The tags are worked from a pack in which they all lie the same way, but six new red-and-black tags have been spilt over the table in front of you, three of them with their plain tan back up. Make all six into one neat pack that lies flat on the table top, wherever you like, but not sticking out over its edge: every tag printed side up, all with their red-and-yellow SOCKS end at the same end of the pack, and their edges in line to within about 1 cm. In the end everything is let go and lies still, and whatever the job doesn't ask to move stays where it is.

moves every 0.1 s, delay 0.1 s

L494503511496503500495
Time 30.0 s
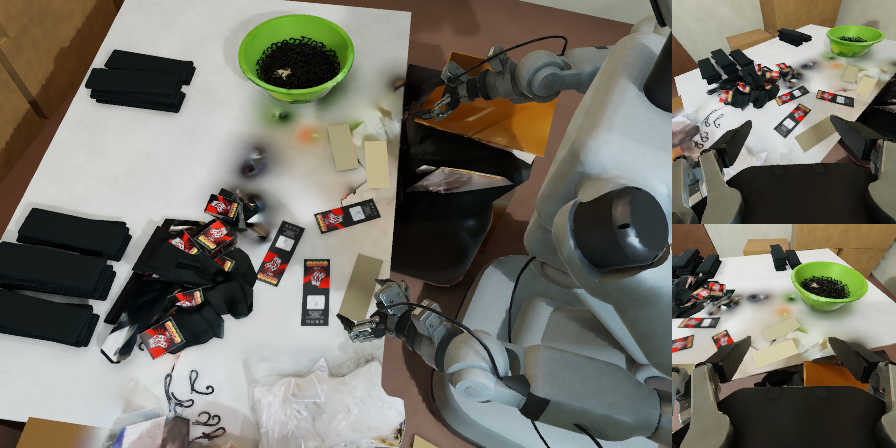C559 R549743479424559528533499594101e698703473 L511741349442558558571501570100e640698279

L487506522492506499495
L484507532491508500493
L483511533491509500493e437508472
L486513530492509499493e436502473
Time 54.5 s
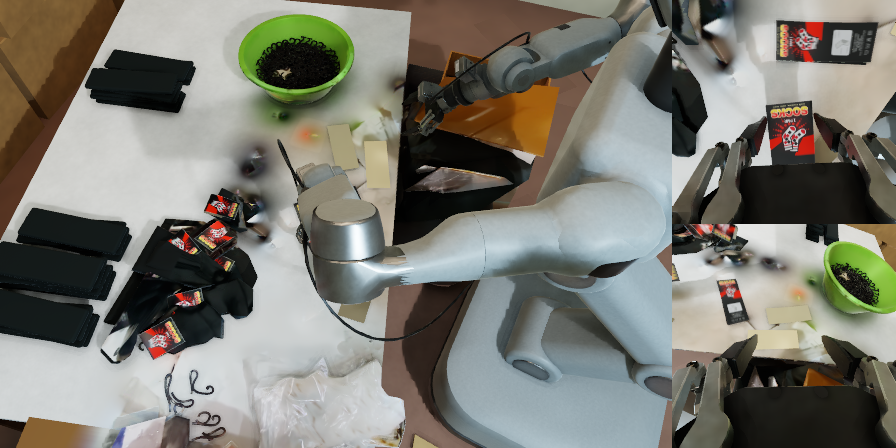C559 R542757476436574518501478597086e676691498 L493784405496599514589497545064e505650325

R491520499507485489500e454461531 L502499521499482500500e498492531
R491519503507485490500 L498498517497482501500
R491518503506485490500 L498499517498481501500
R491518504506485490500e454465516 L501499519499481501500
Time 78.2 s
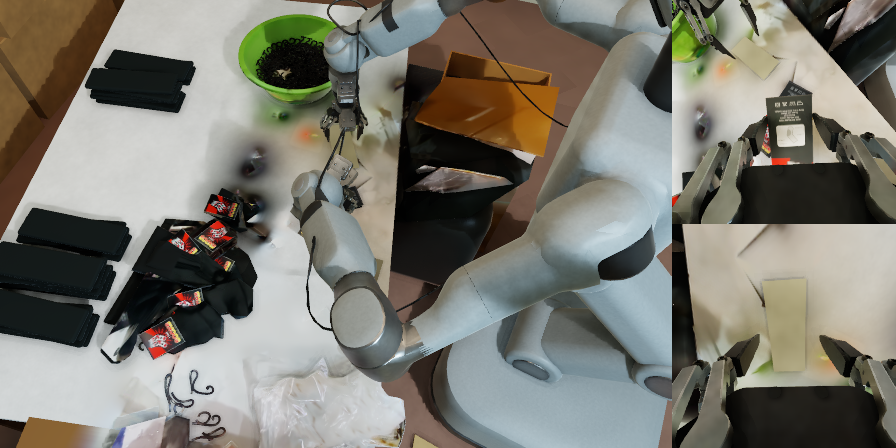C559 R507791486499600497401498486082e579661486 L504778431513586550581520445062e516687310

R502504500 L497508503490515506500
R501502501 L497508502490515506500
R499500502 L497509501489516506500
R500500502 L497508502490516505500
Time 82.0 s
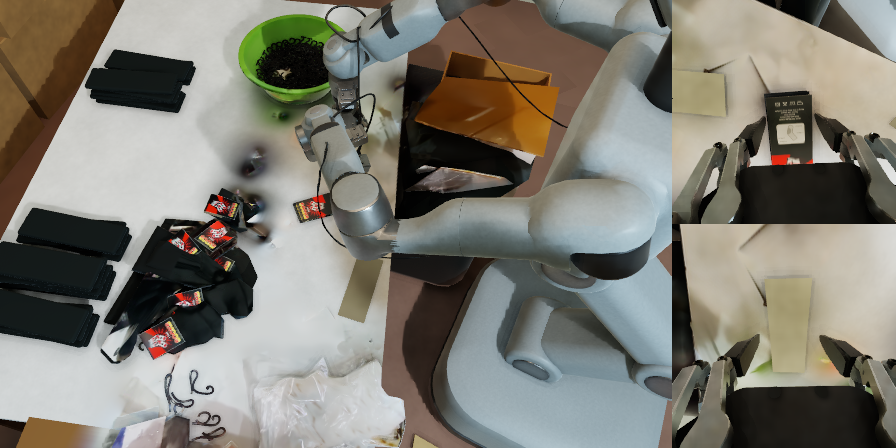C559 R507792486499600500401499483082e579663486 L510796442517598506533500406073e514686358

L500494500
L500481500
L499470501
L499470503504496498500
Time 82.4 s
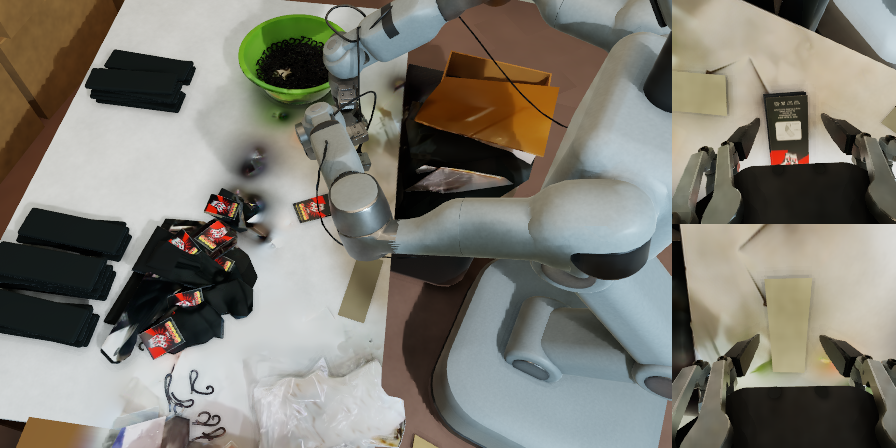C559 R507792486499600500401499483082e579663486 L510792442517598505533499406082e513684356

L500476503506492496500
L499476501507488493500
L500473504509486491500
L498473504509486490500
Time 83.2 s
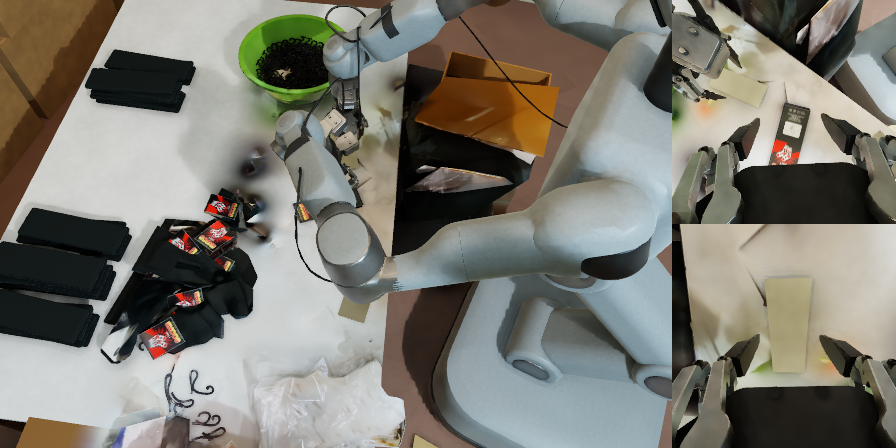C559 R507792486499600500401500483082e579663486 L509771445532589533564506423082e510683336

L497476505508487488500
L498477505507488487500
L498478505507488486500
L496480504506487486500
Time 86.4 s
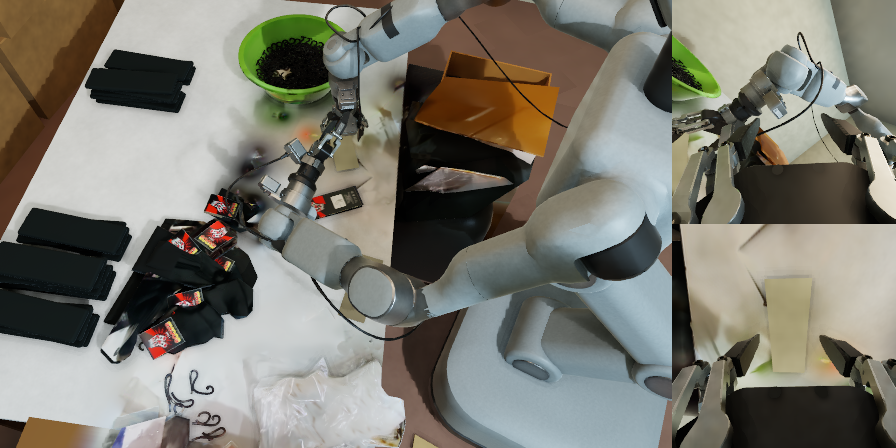C559 R507792486499600500401500483082e579663486 L506731458547476585534416457082e528712336

hold
R500503500
R500506501
R500505500
R499505499
R499507499499499500500
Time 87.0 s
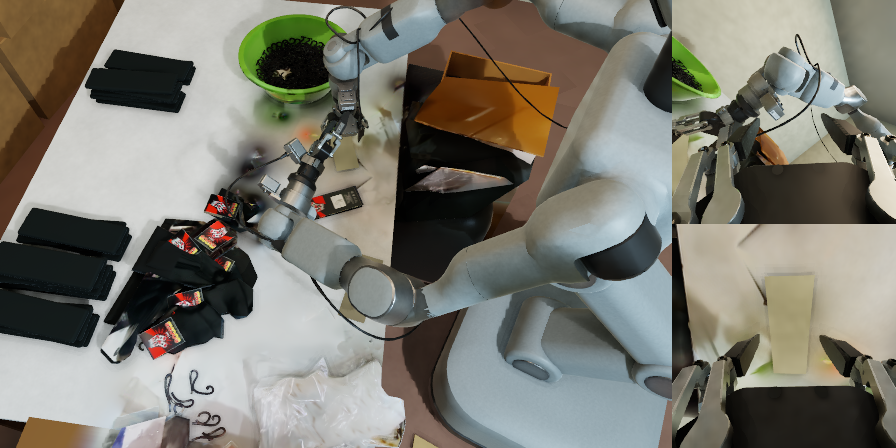C559 R508794487500600500401500484082e579664486 L506731458547475585534416457082e528712336

R500506499
R499506500
R498506500e502511500
R499506499e503511501
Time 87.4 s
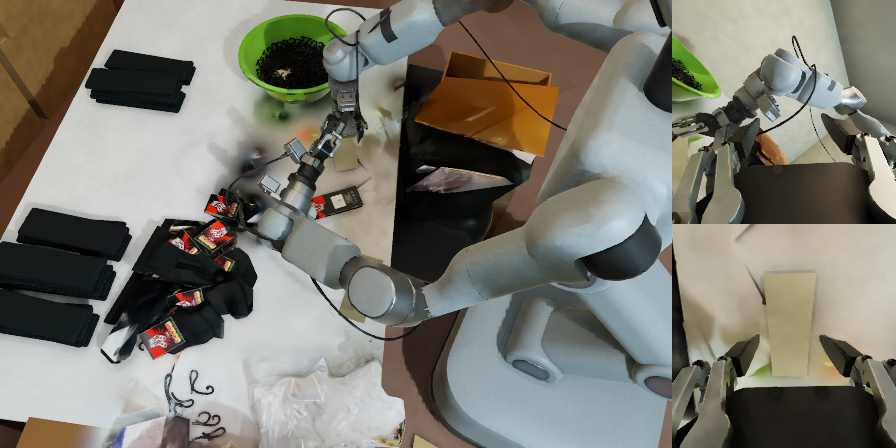C559 R507796487500600500402500483082e579666485 L506731458547475585534416457082e528712336

R500506498499499500500
R500506500
R500505499
R500506498
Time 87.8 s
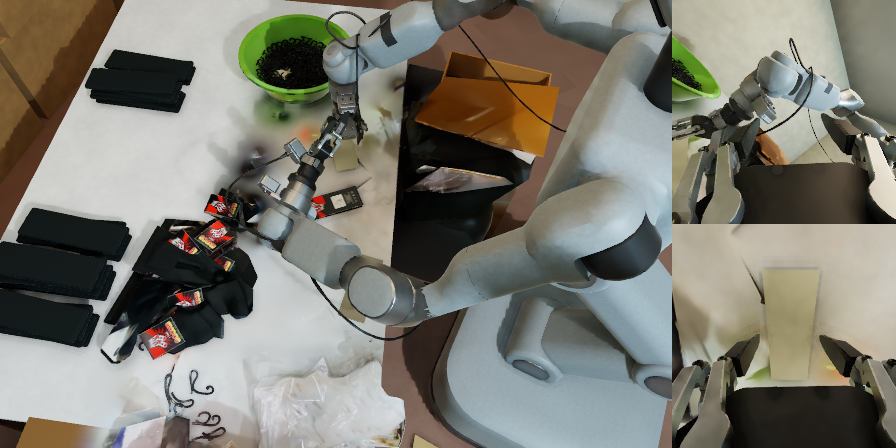C559 R508798487500600500402500482082e579669485 L506731458547475585534416457082e528712336

R499507499
R500506499
R500504499
R499504499e503508500
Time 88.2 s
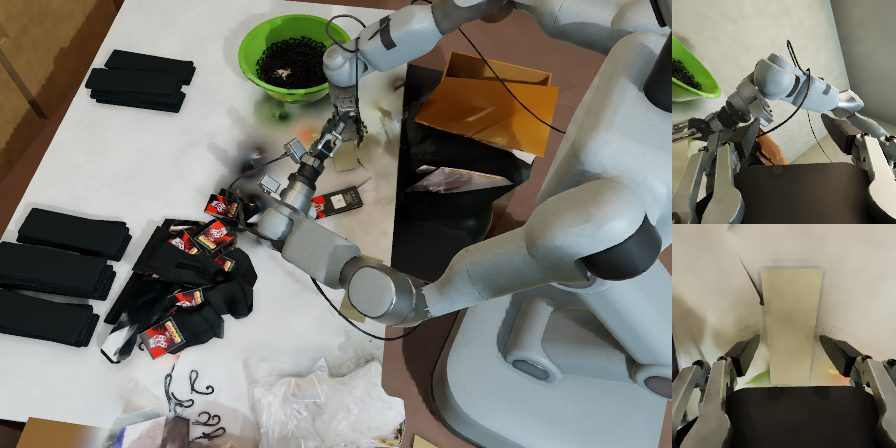C559 R508800487500600500402500482082e579671484 L506731458547475585534416457082e528712336

R499505499e503509500
R500505497
R500500500
hold
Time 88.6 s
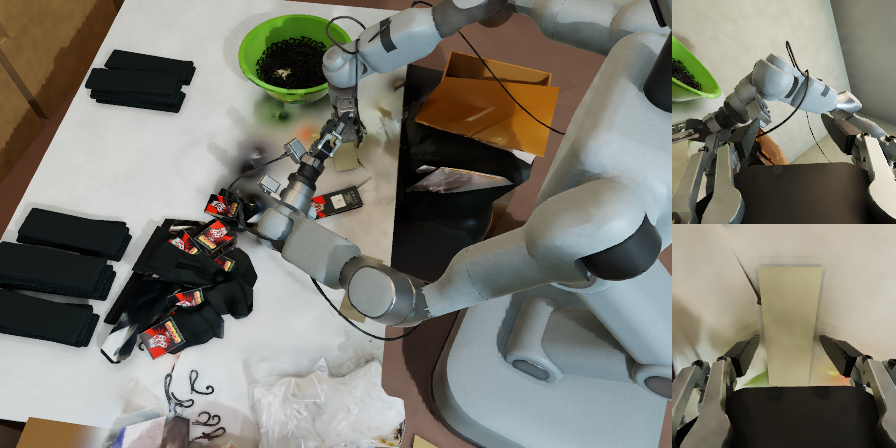C559 R507801487500600500402500482083e579673484 L506731458547475585534416457082e528712336

hold
hold
R500500499500500500488
R500499499500500500488
R499499499500500500478
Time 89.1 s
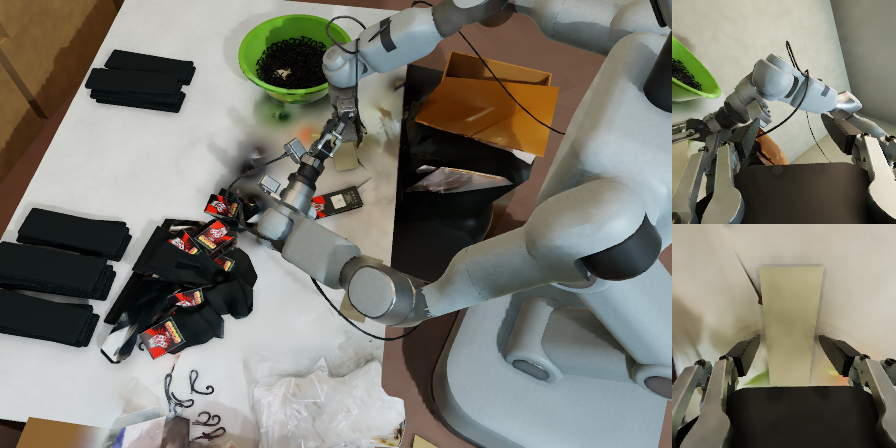C559 R507801487500600500402500482078e579673484 L506731458547475585534416457082e528712336

R499500499500500500484
R500498499500500500489
R500496498500500500495
R500475498500500500495
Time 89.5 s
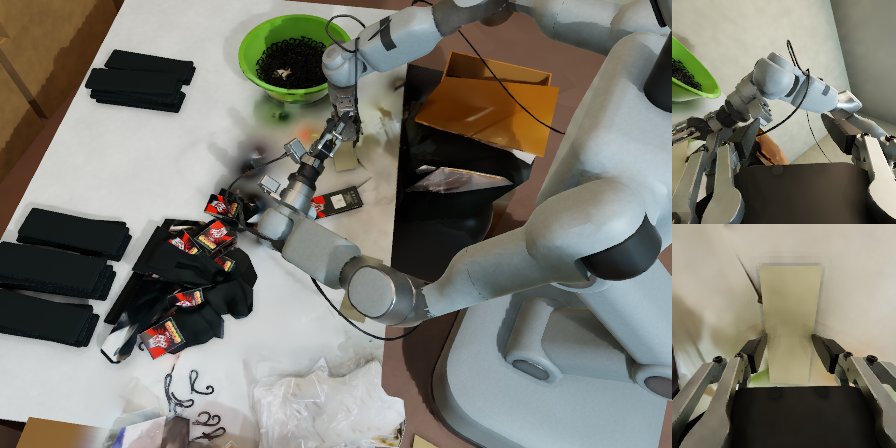C559 R507800487500600500402500482063e580672485 L506731458547475585534416457082e528712336

R499455500e512473520
R496464502500500501506e510481515
R496486497
R500499497
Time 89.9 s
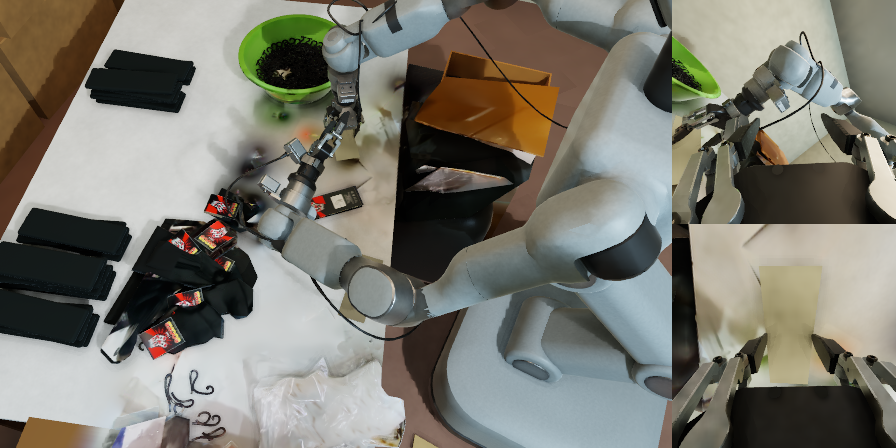C559 R507789487500600500402500482063e583666490 L506731458547475585534416457082e528712336

hold
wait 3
R500491499497504501500
R501484499495507503500
R503475501493511504500
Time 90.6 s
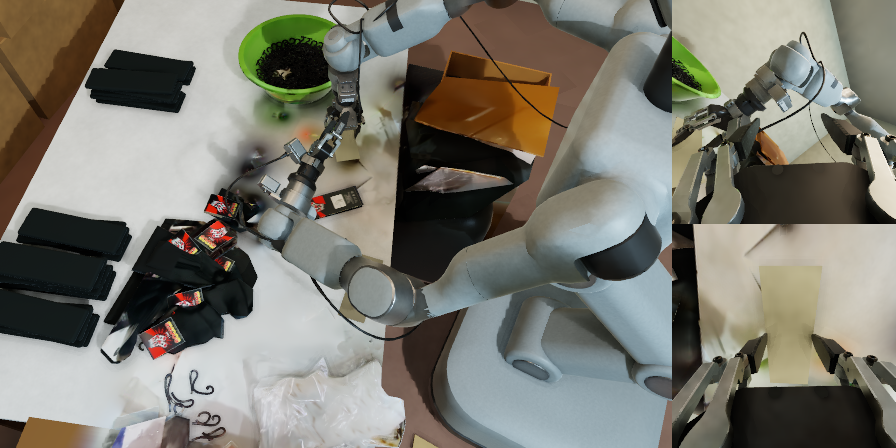C559 R508786487498600497401498487063e586664492 L506731458547475585534416457082e528712336

R504472497490513505500
R504471496490513504500
R505472496490513504500
R506472494489513503500
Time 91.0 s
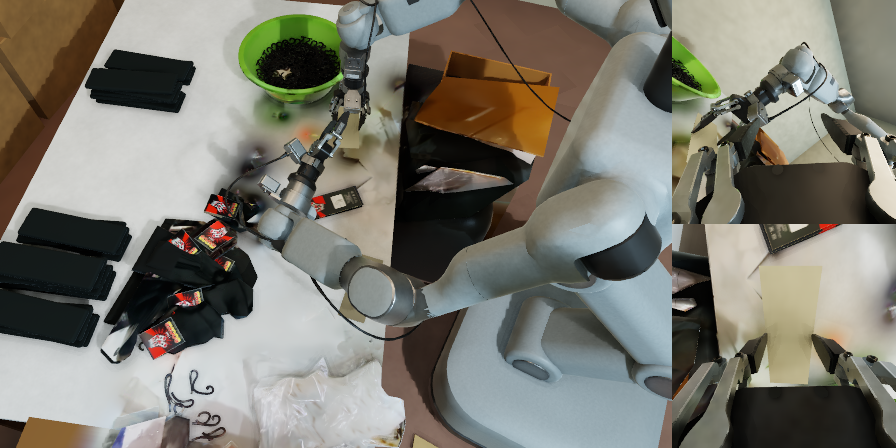C559 R510777486492599485400493505063e595660500 L506731458547475585534416457082e528712336

R507473495489513503500
R506474494489513502500
R506475494489512502500
R506476494489512502500
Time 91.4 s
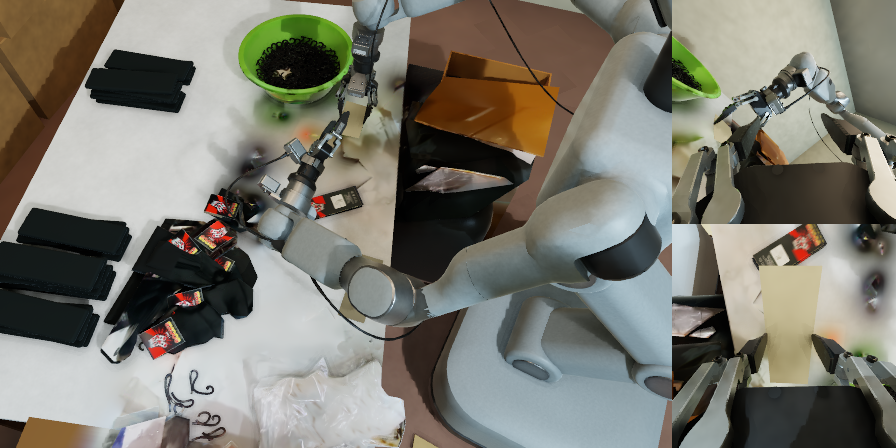C559 R513766484484594471404492527063e607658507 L506731458547475585534416457082e528712336

R507476495488513501500e528504511
R506477494488512501500e526505509
R506479493487512500500
R507481492487512499500
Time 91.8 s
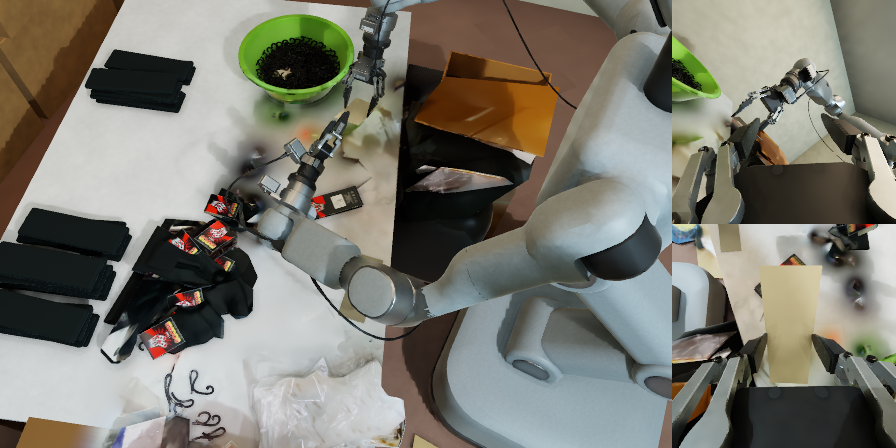C559 R515757483477589460410497543063e616659510 L506731458547475585534416457082e528712336

R507481494488512499500
R507482493488511499500
R506483493487511498500
R506484493486511498500
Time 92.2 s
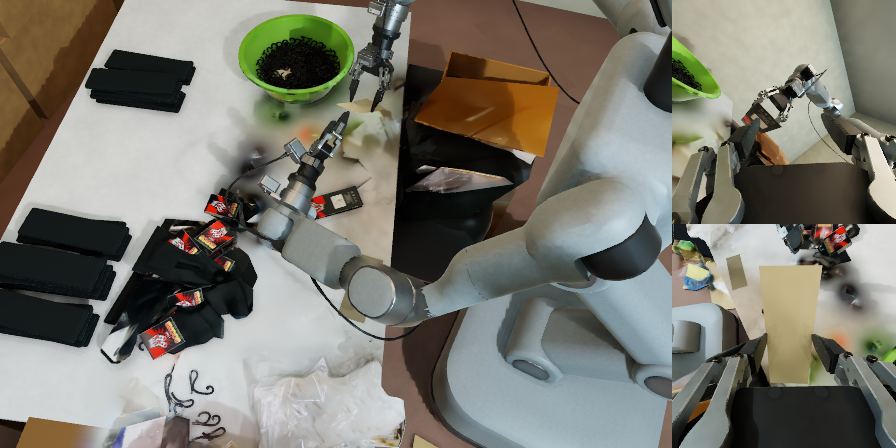C559 R517749480471581449419508558063e624660513 L506731458547475585534416457082e528712336

R506485493487510498500
R505486492487510497500
R504485491486510496500
R504487492486509496500
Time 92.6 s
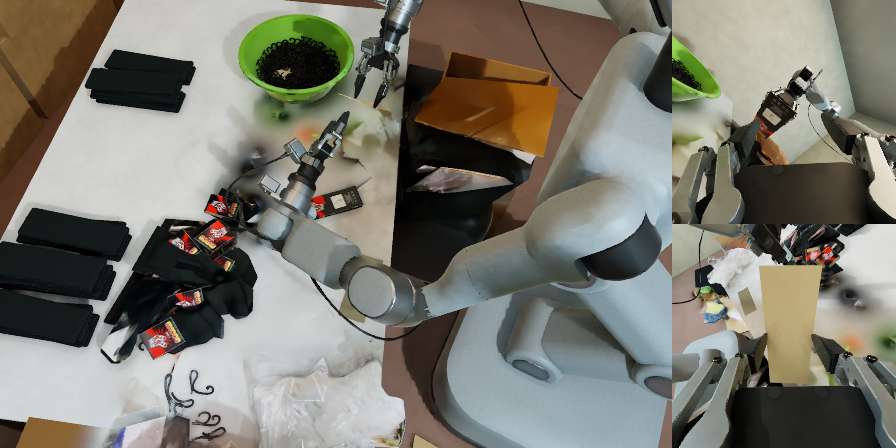C559 R519742477466571439429523566063e631661514 L506731458547475585534416457082e528712336

R504488492486509496500
R503490491486509496500
R503491491486508496500
R502492490485508495500
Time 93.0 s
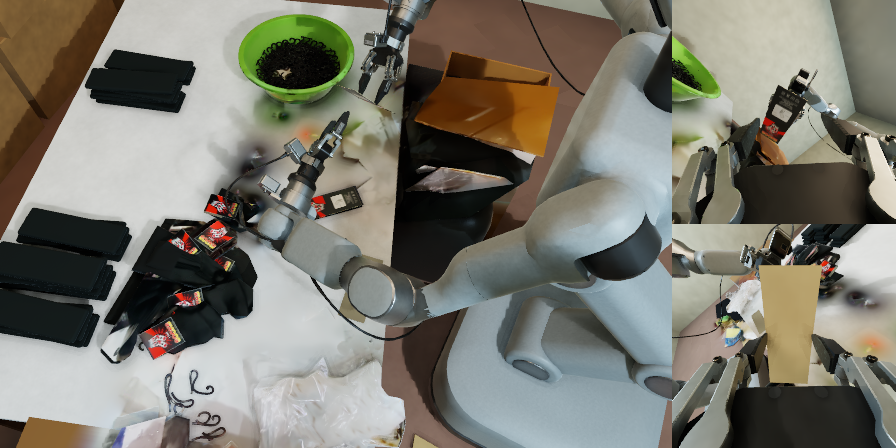C559 R520737473461559430439541568063e635664514 L506731458547475585534416457082e528712336

R501493490485508494500
R500496491486507494500
R499497491486507495500
R498499492485506494500
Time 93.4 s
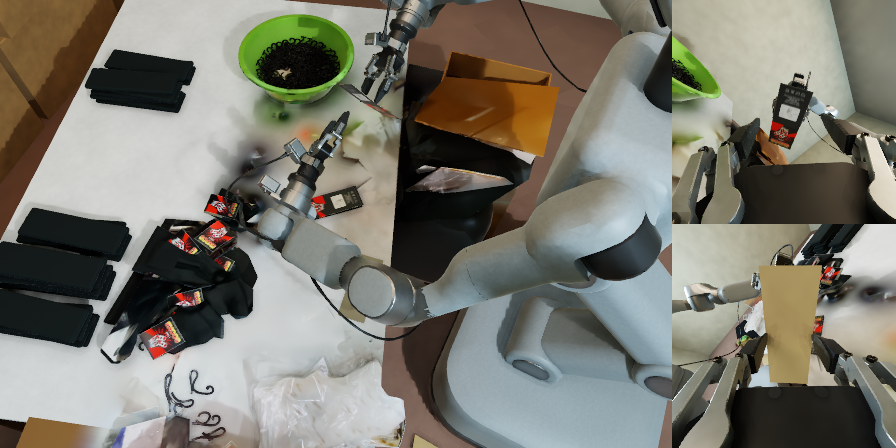C559 R520733469457546423450559563063e636667513 L506731458547475585534416457082e528712336

R498501492487505494500
R498502495491504496500
R498502496491503496500
R497502495489504495500
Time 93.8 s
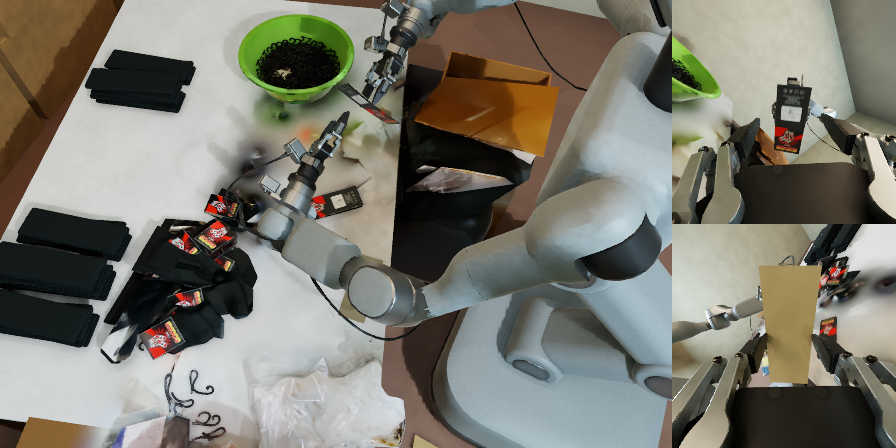C559 R519733466455536418458573555063e636670513 L506731458547475585534416457082e528712336

R498502495491503496500
R499503497492502496500e492500499
R497500497490502496500e490499499
R499503499495502497500
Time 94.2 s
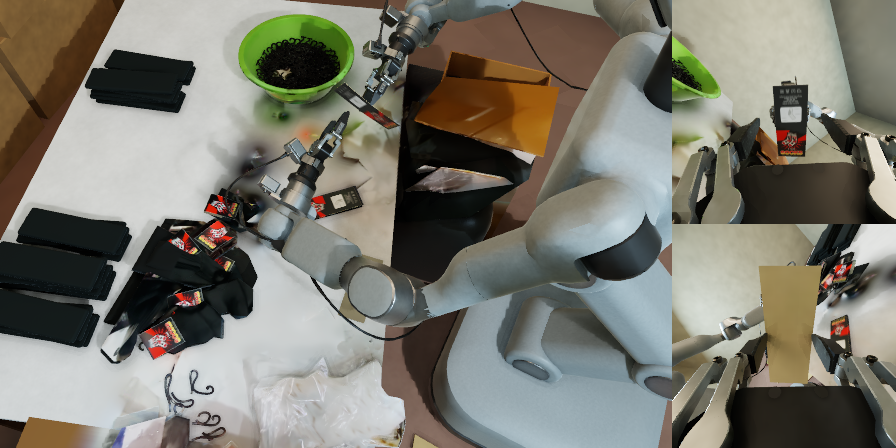C559 R518733464453526416465582545063e634672512 L506731458547475585534416457082e528712336

R500503501
R501501500
hold
hold
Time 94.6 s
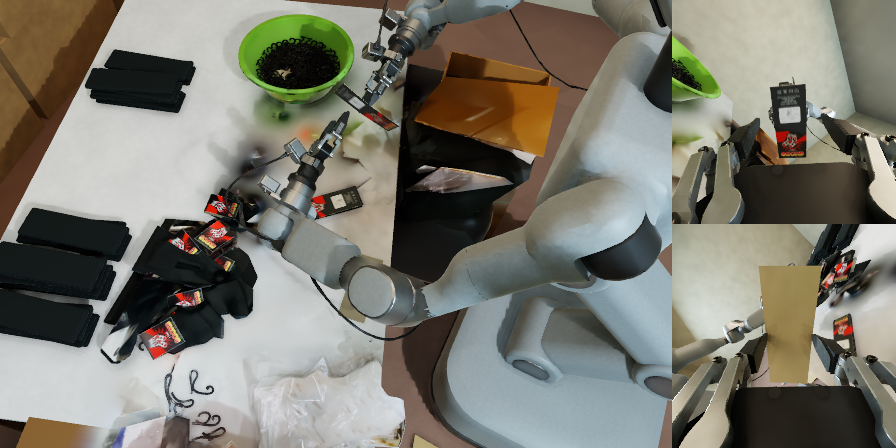C559 R518733463453525416467584543063e633672512 L506731458547475585534416457082e528712336

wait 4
L502495509500498498500
L504492517501497498500
L506493513
L505495511501499498500
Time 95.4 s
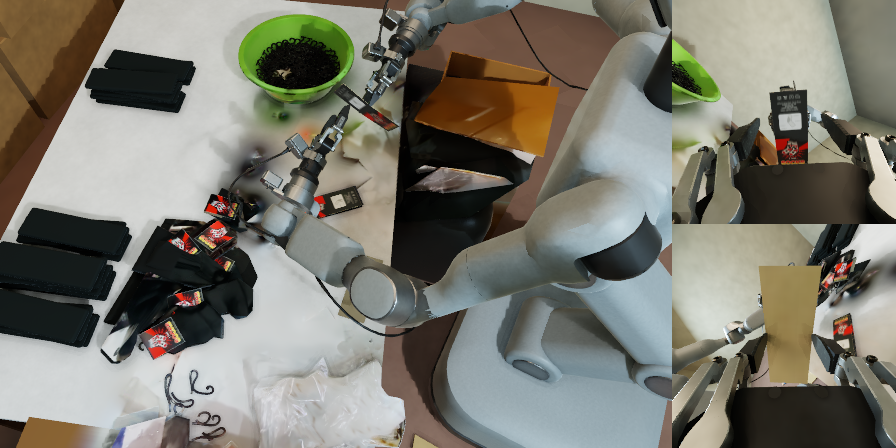C559 R518733463453525416467584543063e633672512 L507729462545474585533416457082e529713336

L503496511501498498500
L506496511501498498500e498498500
L504497509e496496499
L505501507
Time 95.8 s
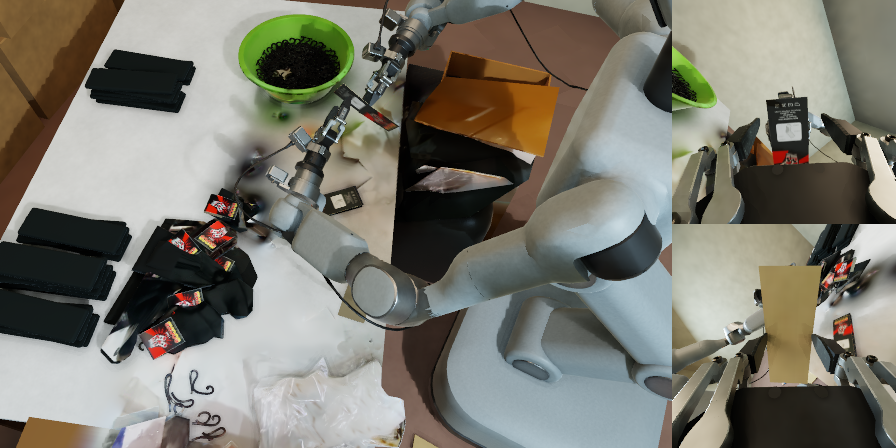C559 R518734463453525416467584543063e633672512 L508727466542471586532416456082e530714337

L503498507500499500500
L503498507
L504498506
L504499506500499499500
